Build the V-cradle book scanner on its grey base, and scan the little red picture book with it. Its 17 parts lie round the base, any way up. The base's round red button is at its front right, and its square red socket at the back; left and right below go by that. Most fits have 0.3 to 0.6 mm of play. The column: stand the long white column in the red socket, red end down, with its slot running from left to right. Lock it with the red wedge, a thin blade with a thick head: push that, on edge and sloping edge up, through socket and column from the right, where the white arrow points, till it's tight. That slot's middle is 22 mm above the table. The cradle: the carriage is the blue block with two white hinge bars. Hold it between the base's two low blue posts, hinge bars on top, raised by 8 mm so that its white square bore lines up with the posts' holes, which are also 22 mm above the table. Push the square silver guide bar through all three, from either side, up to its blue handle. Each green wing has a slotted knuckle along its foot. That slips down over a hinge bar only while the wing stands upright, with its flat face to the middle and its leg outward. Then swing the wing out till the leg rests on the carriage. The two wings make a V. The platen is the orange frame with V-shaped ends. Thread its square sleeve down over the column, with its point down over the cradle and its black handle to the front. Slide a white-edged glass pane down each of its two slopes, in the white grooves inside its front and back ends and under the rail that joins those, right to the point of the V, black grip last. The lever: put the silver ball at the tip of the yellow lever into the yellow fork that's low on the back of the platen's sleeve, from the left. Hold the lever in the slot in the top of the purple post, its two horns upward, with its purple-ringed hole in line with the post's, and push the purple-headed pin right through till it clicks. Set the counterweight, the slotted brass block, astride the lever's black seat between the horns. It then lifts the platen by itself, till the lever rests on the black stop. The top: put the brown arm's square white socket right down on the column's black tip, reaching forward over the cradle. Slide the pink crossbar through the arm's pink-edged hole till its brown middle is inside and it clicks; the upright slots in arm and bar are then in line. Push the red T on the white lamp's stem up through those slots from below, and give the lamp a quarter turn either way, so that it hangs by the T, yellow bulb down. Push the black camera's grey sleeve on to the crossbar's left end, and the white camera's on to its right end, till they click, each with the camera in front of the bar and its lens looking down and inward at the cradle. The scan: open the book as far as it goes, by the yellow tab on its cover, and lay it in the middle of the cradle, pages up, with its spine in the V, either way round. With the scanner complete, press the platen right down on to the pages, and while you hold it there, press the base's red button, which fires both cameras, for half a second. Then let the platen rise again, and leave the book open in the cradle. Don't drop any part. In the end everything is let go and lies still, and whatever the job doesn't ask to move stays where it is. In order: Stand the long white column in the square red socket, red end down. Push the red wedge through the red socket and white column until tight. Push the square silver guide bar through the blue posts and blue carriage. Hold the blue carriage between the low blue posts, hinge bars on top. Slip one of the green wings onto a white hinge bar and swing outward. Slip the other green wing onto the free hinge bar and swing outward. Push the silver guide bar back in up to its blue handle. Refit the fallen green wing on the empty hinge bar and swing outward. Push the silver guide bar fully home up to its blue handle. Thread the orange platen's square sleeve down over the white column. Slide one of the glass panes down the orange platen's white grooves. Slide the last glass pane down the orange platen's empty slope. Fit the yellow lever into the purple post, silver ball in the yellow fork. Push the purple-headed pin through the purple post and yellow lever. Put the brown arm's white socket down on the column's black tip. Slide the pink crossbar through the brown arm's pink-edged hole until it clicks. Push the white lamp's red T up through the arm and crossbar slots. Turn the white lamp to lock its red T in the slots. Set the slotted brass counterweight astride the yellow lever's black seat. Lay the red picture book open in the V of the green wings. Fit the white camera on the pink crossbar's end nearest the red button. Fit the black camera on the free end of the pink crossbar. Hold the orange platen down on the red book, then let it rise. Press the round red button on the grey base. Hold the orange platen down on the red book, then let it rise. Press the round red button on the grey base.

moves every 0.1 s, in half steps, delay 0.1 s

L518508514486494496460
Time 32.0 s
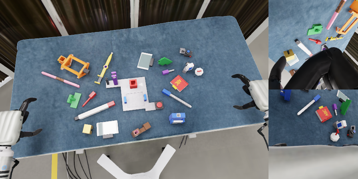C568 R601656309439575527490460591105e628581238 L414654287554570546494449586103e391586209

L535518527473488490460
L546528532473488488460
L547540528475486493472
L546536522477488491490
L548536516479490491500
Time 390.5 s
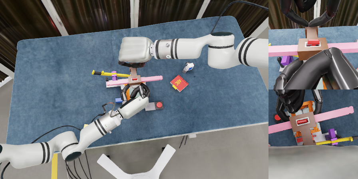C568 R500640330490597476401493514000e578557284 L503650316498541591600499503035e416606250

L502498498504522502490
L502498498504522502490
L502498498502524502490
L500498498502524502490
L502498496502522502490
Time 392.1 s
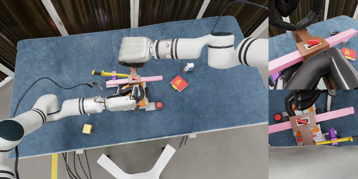C568 R500640330490597476401493514000e578557284 L503649316538540584591501458035e427599261

L502500498500500500517
L500502500500500500505
hold
hold
hold
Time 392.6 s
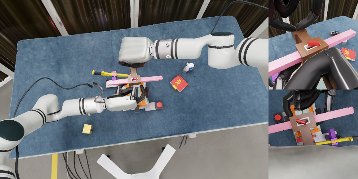C568 R500640330490597476401493514000e578557284 L503649316538539584591501458044e427599261

L493504491
L486506484500498502500
L487506490
L489504491
L494502487
L494502485
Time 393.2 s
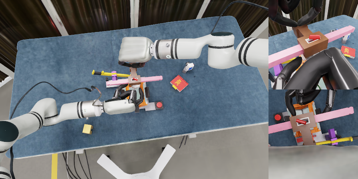C568 R500640330490597476401493514000e578557284 L501650313537540584591501459044e424598260

L494502487500502500500
L494502487
L494502487
L495502489
L496502498
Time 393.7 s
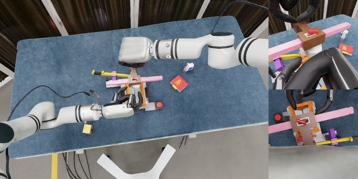C568 R500640330490597476401493514000e578557284 L501650309538540583591501458045e422598259

hold
hold
hold
R500480498504498502540 L487500494491490489500
R500460498508494503540 L476498487481482479500
R502454486519488509536 L464492485477478475500
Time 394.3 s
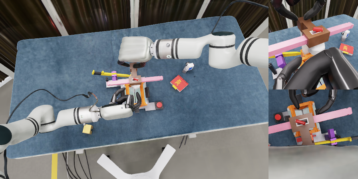C568 R500638329490597477401493512021e579556283 L498650308536542583592495462045e420599257

R501456476529484512519 L455488490479478475500
R505466462526484514509 L444490493479478475500
R507470461526484514500 L441488492479478475500
R507480459524484515500 L437488492479476477500
R509484459526484516500 L435490491477476477500
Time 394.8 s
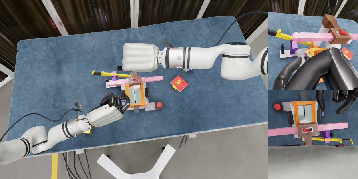C568 R501630322484599502402484493045e589555280 L486648305531551580594468484045e412603248

R512494457526484514500 L431492491477478477500
R512498457526484514500 L427494488479478477500
R511506461526484514500 L427494486479476477500
R511510463524484513500 L427496486479476479500
R507506479513492510500 L455498492487486488500
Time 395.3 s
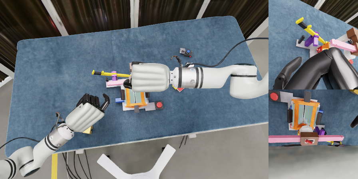C568 R505631311471593525407478472045e598562277 L468646302527561575585449511045e404602237

R508510485513492510500 L453498492487486488500
R511516479525486511500 L441496488480482481500
R508514483515490506500 L452498494487486488500
R509518489515492506500 L452498494488484486500
R511520489527488510500 L439498488482480482500
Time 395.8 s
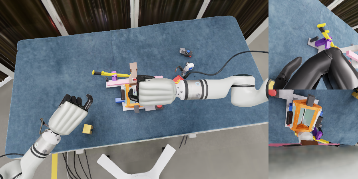C568 R507634306462585536412478459045e601571277 L456646299526567569576441529045e399599230

R509520489515492506500 L453498492487486488500
R509520495515492506500 L452498494487486488500
R513526496527488510500 L439498490480480481500
R511524495517492506500 L452500494487484488500
R508522503518492504500 L454500494487486488500
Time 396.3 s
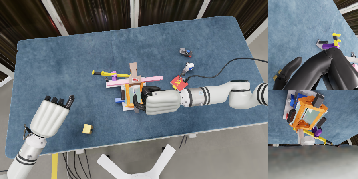C568 R510641303453574548418483446045e601582277 L442646297526573563561437548045e395595224

R509526507529488506500 L441498492481482479500
R508536515532488504500 L424498494478476481500
R505534521532488504500 L430500495478476481500
R492524533532486504500 L434500495477478479500
R479516540532486502500 L434498497477478479500
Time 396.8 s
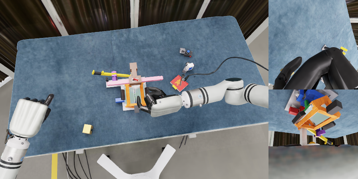C568 R512649307445558560425497434045e597593278 L427645295530579554539439568045e392588219

R482504528520492503500 L458498501487486490500
R493498507506498503500 L466500502489488491500
R498496500 L465500504484486484500
R498496502 L461496505487486488500
R499496504 L471496504489488489500
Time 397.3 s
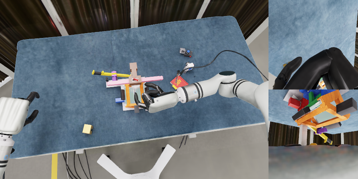C568 R509651310442551563428504431046e590599279 L416646295534582546521446581045e390579218

R500496502 L477498505487488488500
L481498506489490491500
L483498506493492493500
L487498504495494493500
L487498504489490489500
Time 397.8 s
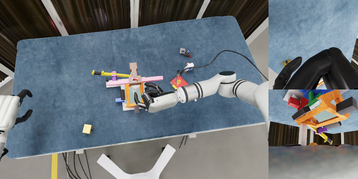C568 R509650310442550563428504431046e590599279 L411646296538583541509452587045e390573218

L487500506486488486500
L487500506486488486500
L491500505493492493500
L496498503
hold
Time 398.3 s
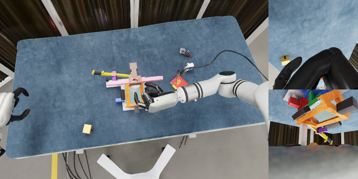C568 R509650311442550564428504431046e589599279 L408646296542583537497460592045e390567219

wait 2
R493500509
R486498516
R482498514
R485500510
R487502508
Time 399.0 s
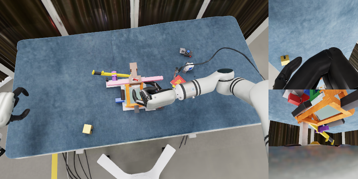C568 R507650313442550564428504431046e587600280 L408646297542583537497460592045e390567219

R487502508
R489500507
R489500505
R489502505
R492502503
